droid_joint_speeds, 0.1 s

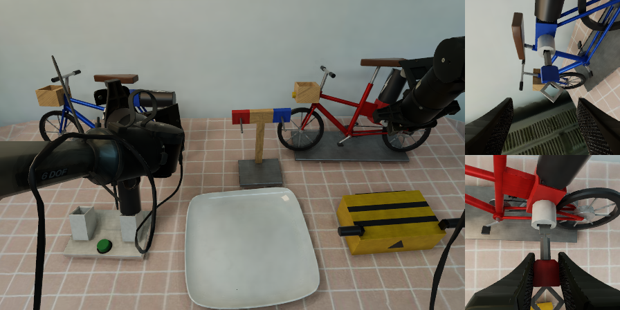R joints -1 113 -92 -5 49 -1, 482 -317 133, 40 -7 -92, 3 -100 9, 24. L joints -31 106 -67 85 62 -21, 454 246 200, 75 59 -30, -34 -4 -94, 65. Camera 15 16 541, 70 1 -72, 0 -100 -2

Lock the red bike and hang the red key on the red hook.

[-0.01, -0.10, 0.16, 0.00, -0.03, 0.00, 1.00, 0.00, 0.00, 0.00, 0.00, 0.00, 0.00, 0.34]
